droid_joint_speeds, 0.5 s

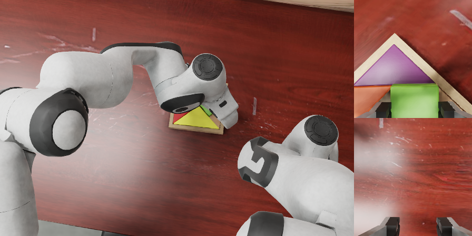R joints -1 8 -9 -152 4 161 28, 413 -296 102, 0 0 -100, 8 -100 0, 39. L joints 13 54 -41 -105 55 145 27, 568 -71 29, 8 -9 -99, -67 -74 1, 47. Camera 91 -64 1226, 33 6 -94, 19 -98 0

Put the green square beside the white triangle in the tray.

[0.00, 0.00, 0.00, 0.00, 0.00, 0.00, 0.00, 0.47, 0.01, -0.01, -0.01, -0.02, 0.02, 0.01, -0.02, 0.47]
